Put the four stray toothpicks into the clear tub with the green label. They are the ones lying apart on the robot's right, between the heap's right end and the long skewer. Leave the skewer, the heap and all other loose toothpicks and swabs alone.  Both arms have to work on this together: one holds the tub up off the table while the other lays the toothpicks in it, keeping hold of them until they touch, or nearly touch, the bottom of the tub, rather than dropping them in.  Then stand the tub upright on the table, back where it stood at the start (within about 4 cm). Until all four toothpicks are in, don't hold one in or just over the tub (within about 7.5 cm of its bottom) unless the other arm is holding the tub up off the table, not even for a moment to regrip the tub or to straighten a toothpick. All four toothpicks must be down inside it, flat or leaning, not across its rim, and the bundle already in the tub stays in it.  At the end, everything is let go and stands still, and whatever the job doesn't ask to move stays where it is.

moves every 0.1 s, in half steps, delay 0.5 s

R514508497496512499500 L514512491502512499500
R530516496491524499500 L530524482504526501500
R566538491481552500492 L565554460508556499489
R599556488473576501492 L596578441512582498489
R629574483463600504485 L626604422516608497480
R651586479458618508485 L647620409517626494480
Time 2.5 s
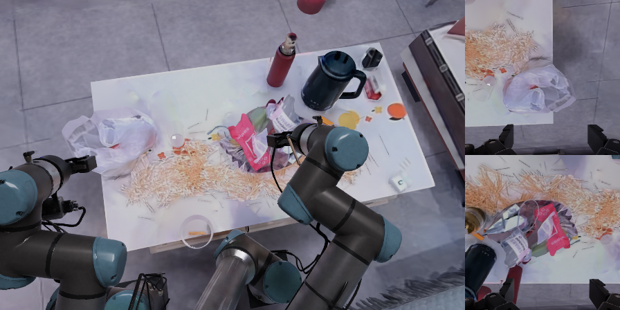C570 R557700334491589546402500481087 L420699313491588547401498484087

R663594478456628514483 L660630398518638492475
R671598477458636518486 L667636392520644489482
R675600476461640523483 L670638389518646485476
R677600473466642526485 L671638386518646484481
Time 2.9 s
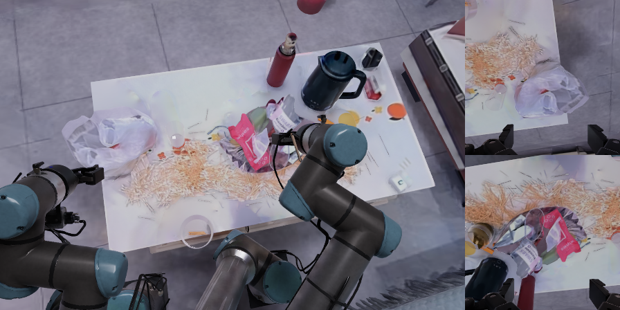C570 R564704333499591540400499499085 L426704309501587550400499503085

R679602474473642528484 L670638385515646480477
R679602474478644530486 L668638383511646477482
R681602474487644530483 L666642384507646477477
R681604474490646528486 L662646385503644478483
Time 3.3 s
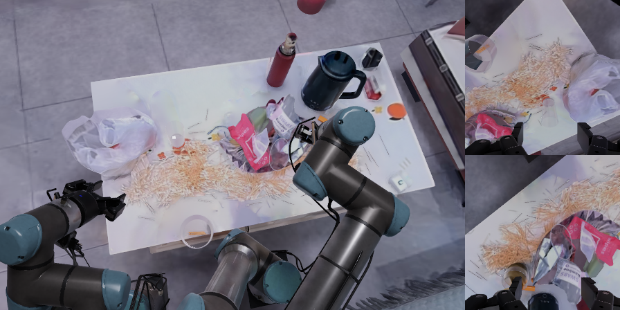C570 R583715331510597521413498549070 L445720297531583546417500556065

R682604476496646527483 L642656396499628479482
R682604478499648523485 L623666409498610482486
R685606479504648520483 L586650434498578488490
R685606479506648517486 L556632454497552492495
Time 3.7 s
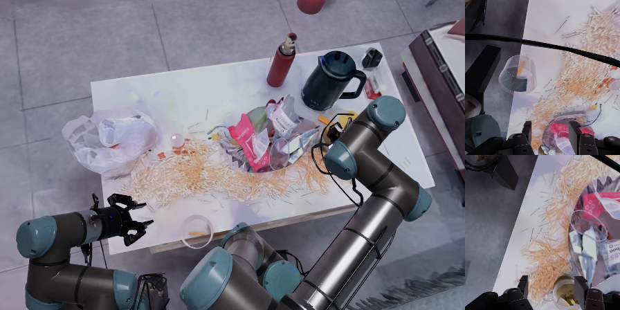C570 R604727328505600504455499589055 L465737284558578523464500593046

R687606478506648513483 L530592471499530496500
R687606478507648508485 L515558482499516498500
R682602478506644506484 L508532491499508498500
R676600479506640504486 L503514495
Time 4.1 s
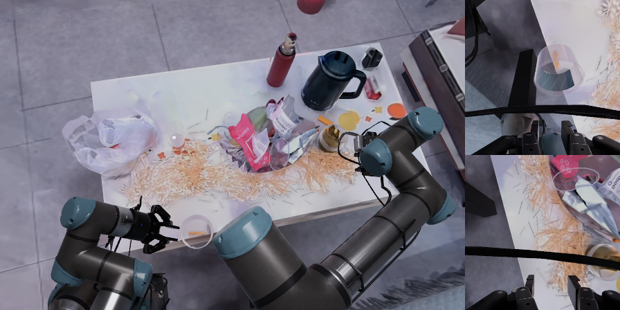C570 R626740326495600501515500599041 L483755272568573487518500598030

R648584483505616503489 L501506497
R621568485504596501491
R581546490503564501500
R551528494502540499500
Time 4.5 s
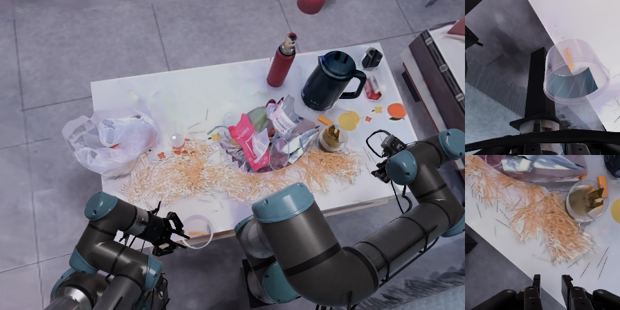C570 R648753323492599508569500572026 L488768268566571476534500594026

R528514497500520500500
R515506499500510500500
R508502499
R504502499
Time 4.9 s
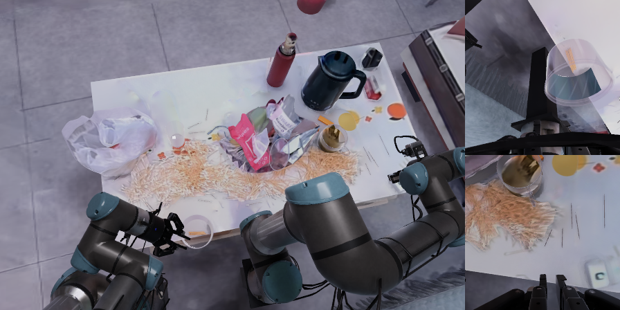C570 R667764321497599513597500525013 L489769267566571475536500593026

hold
hold
hold
hold
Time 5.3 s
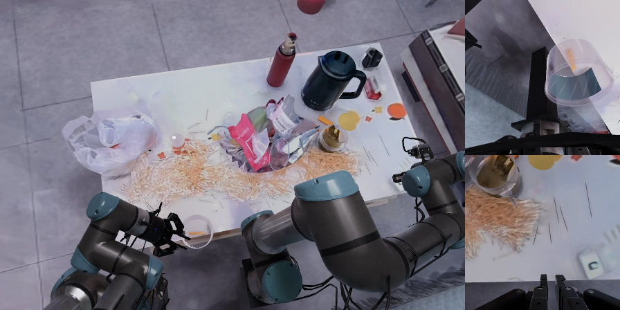C570 R671766321498599514599500517013 L489769267566570475536500593026

hold
R501520502513496502500 L504514499
R504542505525494504500 L509528497
R507582508549490509500 L520556489
R510614511568486513500 L528584482
R513638515582484519500 L528598482
R515650514591482520500 L526606483
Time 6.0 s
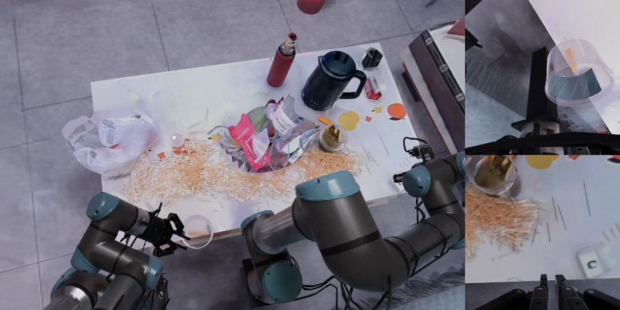C570 R671766320498599514599500516013 L489769267566570475536500593026

R515636512585484520500 L518596485
R512618511575488517500 L511584488
R509582508552492512500 L505560490500500500474
R506552504534496508500 L502538493500500500474
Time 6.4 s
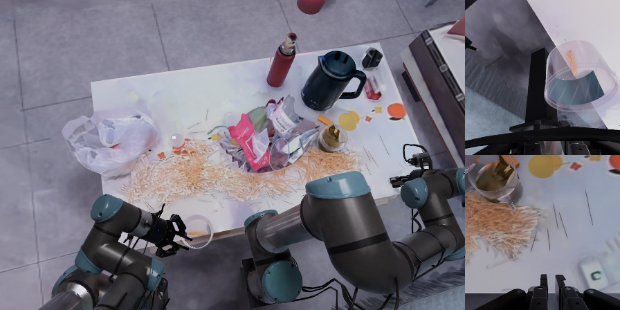C570 R672774321494595530598500520013 L491775267566571475535500594026

R503528503518498504500 L501522496500500500474
R501514502509498503500 L499512496
R499506503 L499506498500500500481
L499504498500500500495
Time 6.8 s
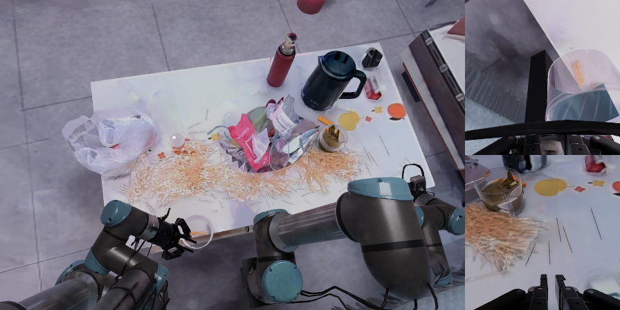C570 R674791323482579559596501527013 L493786265566570475535500594026

L499480496
L499458498
L499436498
L500418500
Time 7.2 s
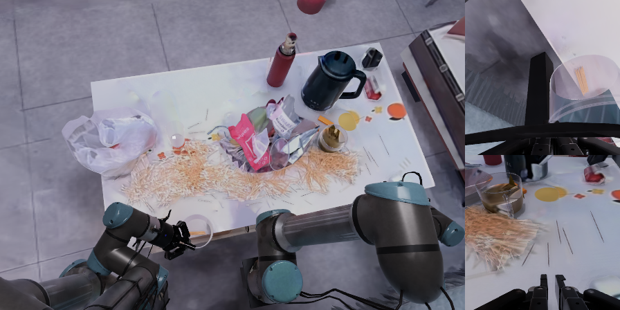C570 R674796323479571567596500529013 L494790265567570475535499594004

L500432500
L499452498
L499470498
L500484500
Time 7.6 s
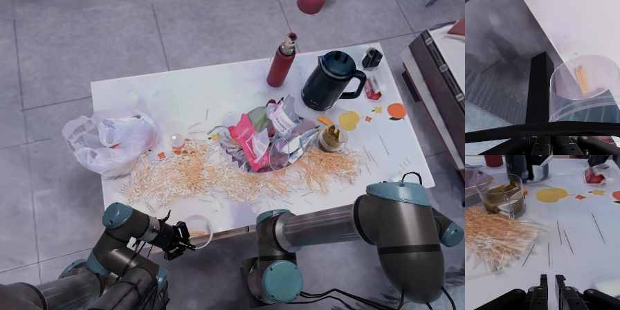C570 R674796323479570568596501529013 L493788264566571475535500594004

L500492500
L500496500
L500498500
L500498500
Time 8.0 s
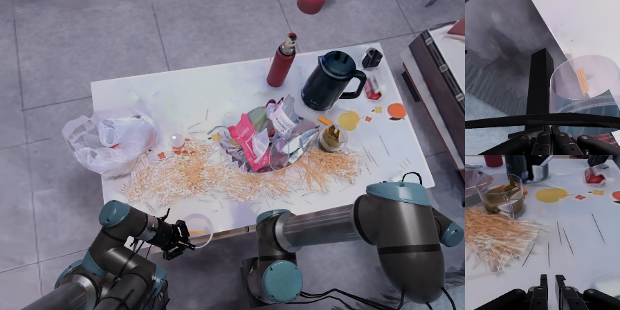C570 R674796323479570568596501529013 L493780264566571475535500594004

hold
hold
hold
hold
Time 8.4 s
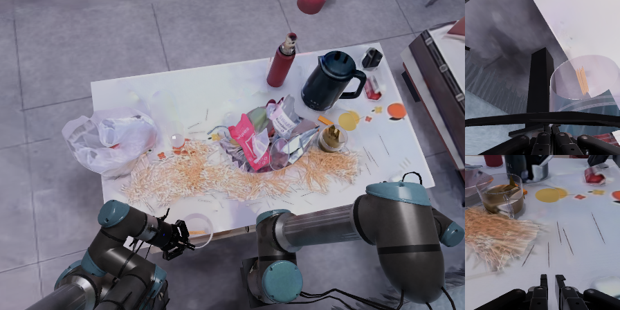C570 R674796323479571568596501529013 L493779264566571475535500594004

R496508514 L508496512
R490516528 L516492522
R483532556 L535482549
R476544580 L553474571
R474552580 L580470596
R476556575 L603470613
R482548554 L625476623
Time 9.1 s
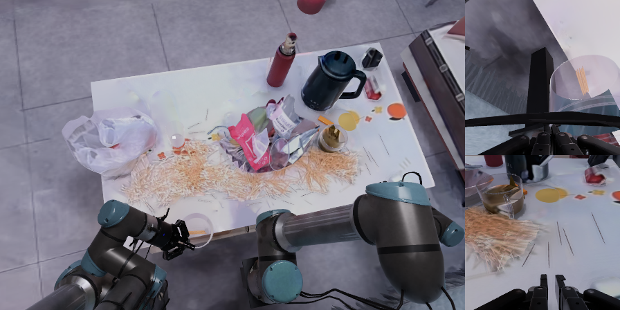C570 R674796324479571567596500529013 L494779265566570475535499594004

R489540535 L642484624
R492528521 L654492622
R496518512 L660496620
R497510505 L663500617
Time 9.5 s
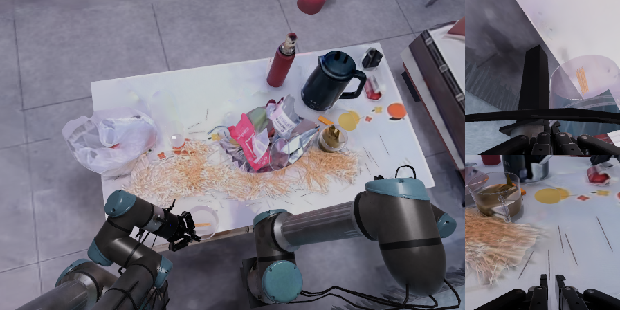C570 R672800331479571567596500529013 L499776272567570475535499594004

R499506503 L665502616
L655504607
L644504598
L619504579
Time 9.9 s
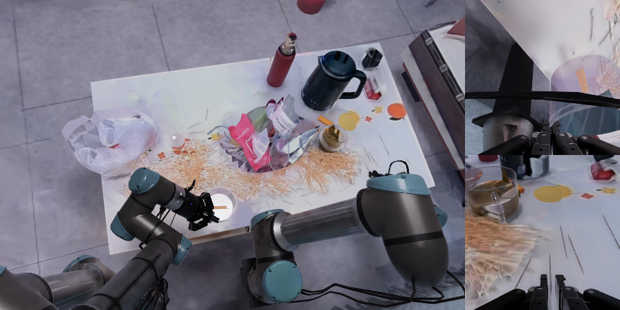C570 R670805337479571567596500529013 L518773289567570475535499594004

L594504562
L562504541
L538504525
L519504513
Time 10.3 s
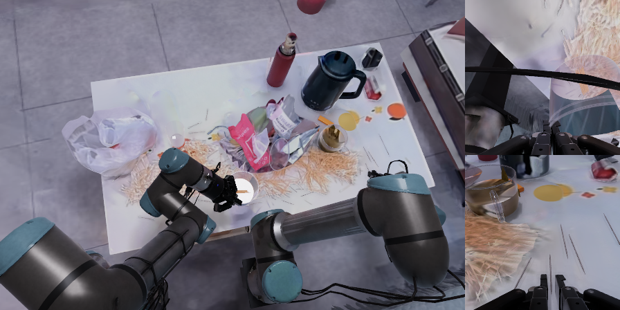C570 R670806337479571568596500529013 L534772301567570475535499594004

L511504507
L505504503
L503504501
hold
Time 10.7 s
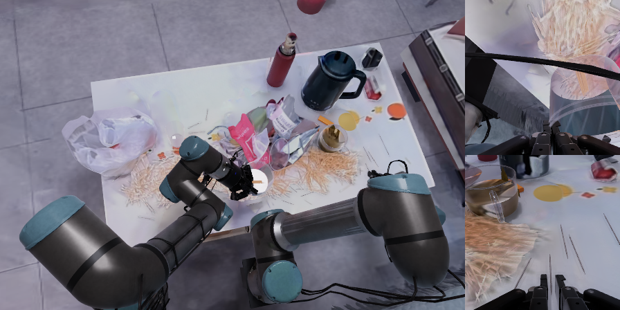C570 R670806337479571568596500529013 L546773309567570475535499594004

hold
hold
R500500500500500500487
R500500500500500500487
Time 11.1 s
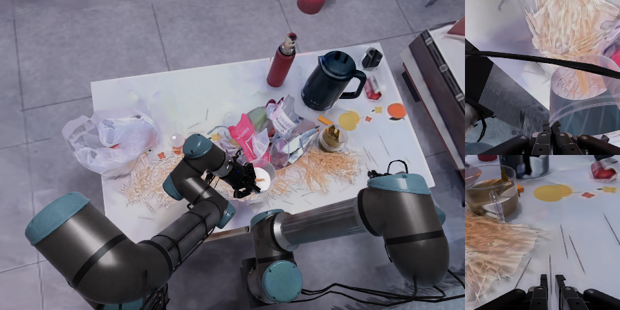C570 R670806337479571568596500529013 L548773310567570475535499594004

R500500500500500500487
hold
R501488496
R503478491
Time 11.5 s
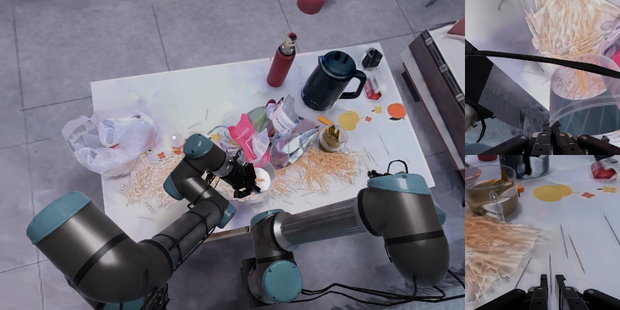C570 R670806337479571568596500529013 L548773310566571475535500594004

R505454484
R509434476
R510430473
R511432475
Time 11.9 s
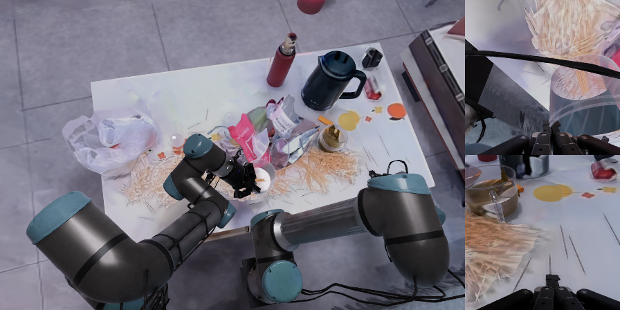C570 R670806337479570568596500529001 L548773311566571475535500594004

R508450480
R506466487
R506480492
R504488494
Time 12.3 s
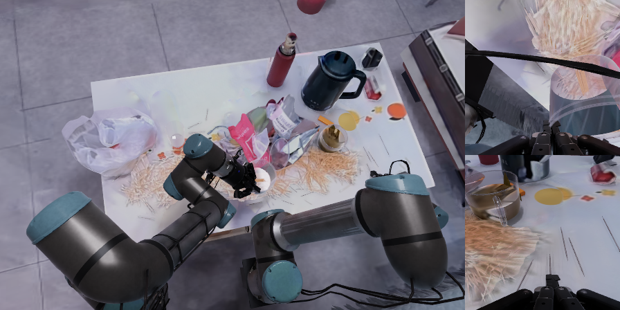C570 R670801336479570568596501529001 L548773310566571475535500594004

R503492497
R503494497
R502496499
hold
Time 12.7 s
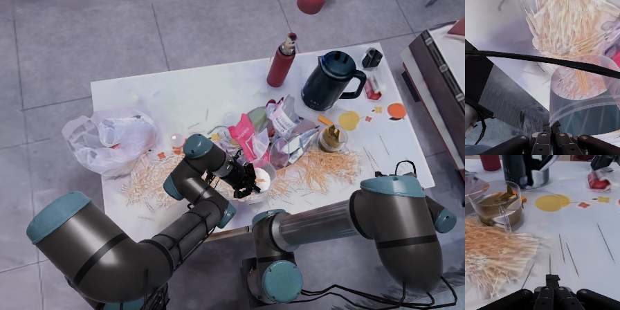C570 R671796334479570568596501529001 L548773310566571475535500594004

hold
hold
hold
R487488500497504499500
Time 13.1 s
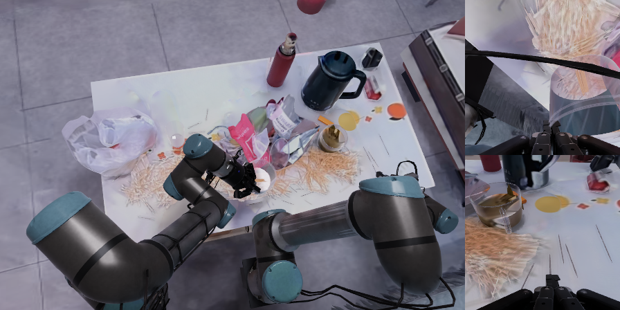C570 R671795333479571568596501529001 L548773310566571475535500594004

R477472499493508498500
R444436497484520495500
R417404496475532494500
R382380493465546495500
R356366491458556495500
R331370486451566497500
R314376486445574499500
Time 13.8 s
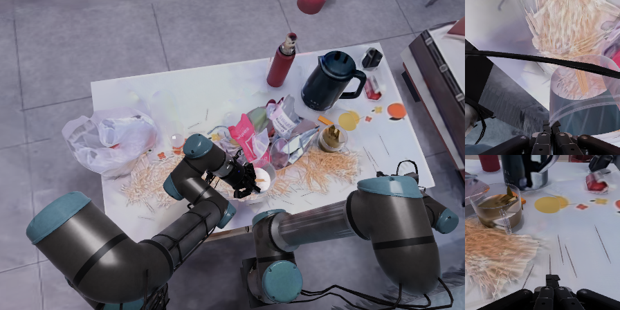C570 R670793333481572567596500527001 L548773310566571475535500594004

R300390482441580505500
R291400481439586507500
R284406479439588514500
R280410478439590518500
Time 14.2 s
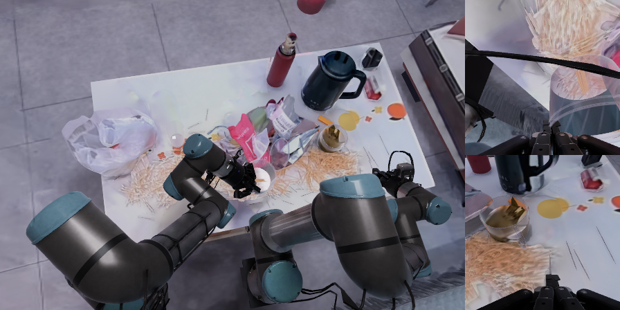C570 R658780333493580559599501511001 L548773310566571475535500594004

R280412478441588524500
R277414477442588530500
R277422477446584535500
R276430477447582538500
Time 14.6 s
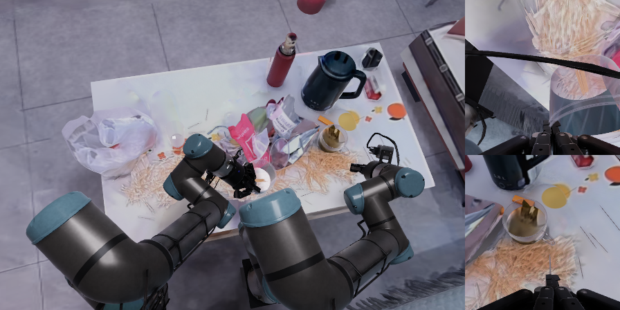C570 R635766331506593537598502479001 L548773310566571475535500594004

R276444479451578544500
R276456479454576547500
R279476483460570551500
R282492484464568552500
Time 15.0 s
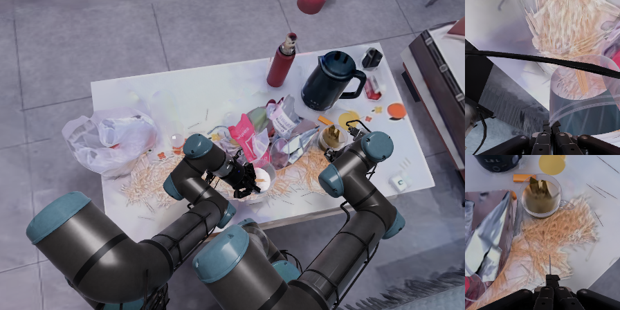C570 R605755329503600508581502441001 L548773310566571475535500594004

R313532484473556545500
R341568485479544539500
R386604485485530526500
R420628487490518516500
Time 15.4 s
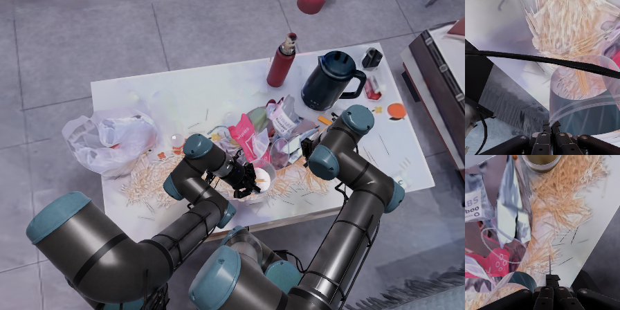C570 R582749327487599492560501420001 L548773310566571475535500594004

R446640489495510510500
R461648490497504505500
R472628490
R479610492
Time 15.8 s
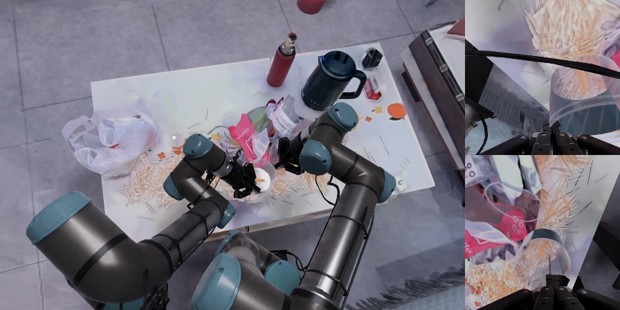C570 R559751325466593486539501408001 L548773310566571475535500594004

R485574494
R490548495
R492526496
R495514497
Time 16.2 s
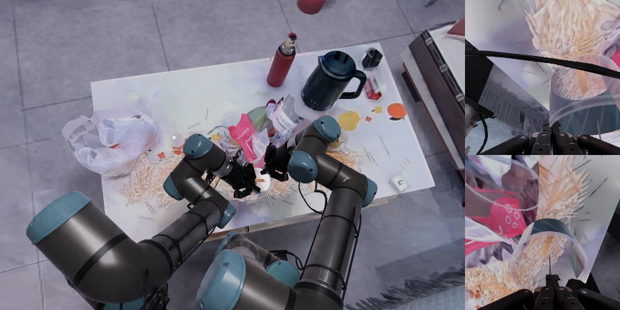C570 R551767324461591486533500406001 L548773310566571475535500594004

R495508497
R497504499
R497502499
hold
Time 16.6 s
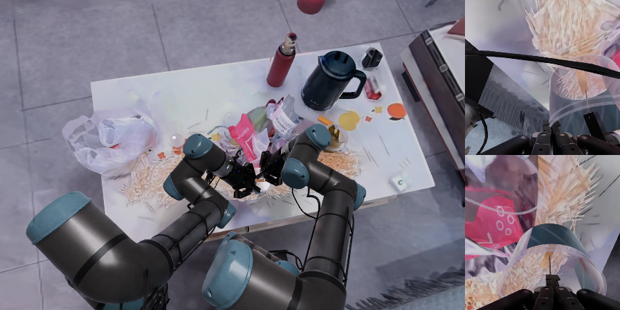C570 R549777324461591486533500406001 L548773310566571475535500594004

hold
hold
hold
R500500500500500500514
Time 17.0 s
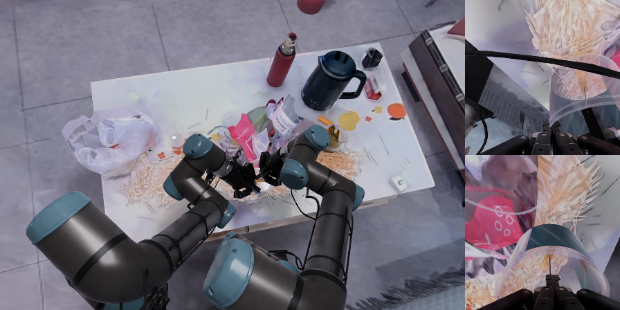C570 R549778324460591486533500406001 L548773310566571475535500594004

R500498500500500500512
R505480503500500500512
R509462503500500500512
R521420508
R533386510501500497500
R578382508508488485500
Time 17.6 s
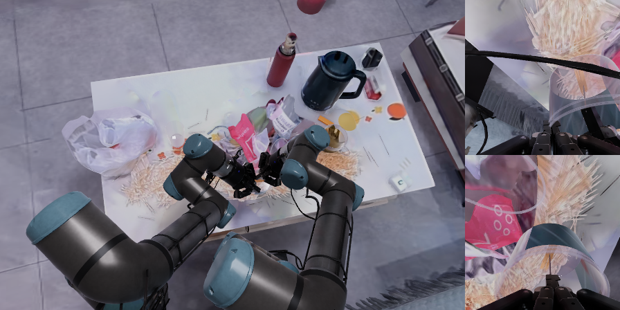C570 R549779323460591486533500406001 L548773310566571475535500594004

R621390504511476471500
R668426497521462455500
R702458492528450444500
R722492490537442439500
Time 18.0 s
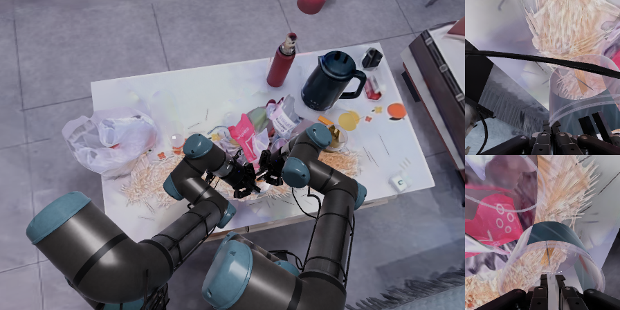C570 R550773324460590485533500406012 L548773310566571475535500594004

R734514488540436436500
R735534485545432439500
R735548483549430439500
R733558484553428444500
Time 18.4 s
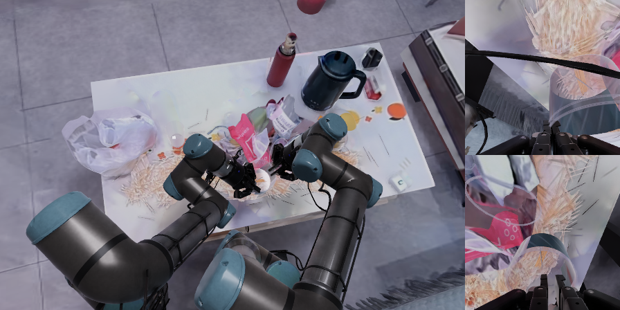C570 R562762324470594487541500409012 L548773310566570475535500594004

R730564483556426448500
R726570484560424453500
R724574483563424456500
R718586483565428462500
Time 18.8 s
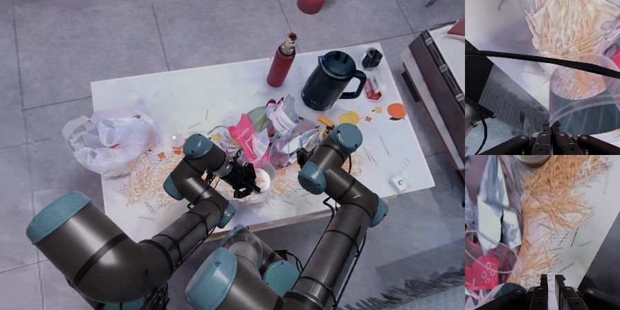C570 R589763324496600500563502423012 L548773310566570475535500594004

R713596482565430468500
R697606483563436473500
R680616485560442478500
R645604486549454484500
